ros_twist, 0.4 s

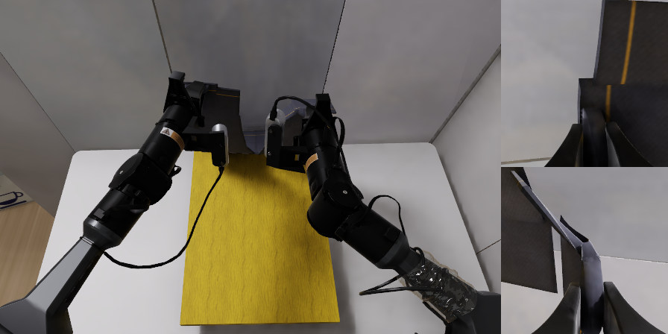R 408 -105 445, 97 -1 -25, 25 2 97, 12. L 455 101 463, 95 -29 -13, -13 3 -99, 12. Camera -12 15 941, 53 -1 -85, -2 -100 0

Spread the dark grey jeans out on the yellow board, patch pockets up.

right_twist: {linear: {x: -0.103, y: 0.003, z: -0.048}, angular: {x: 0.03, y: 0.22, z: 0.01}}
right_gripper: {position: 0.000}
left_twist: {linear: {x: -0.115, y: 0.006, z: -0.059}, angular: {x: 0.01, y: 0.20, z: 0.02}}
left_gripper: {position: 0.000}
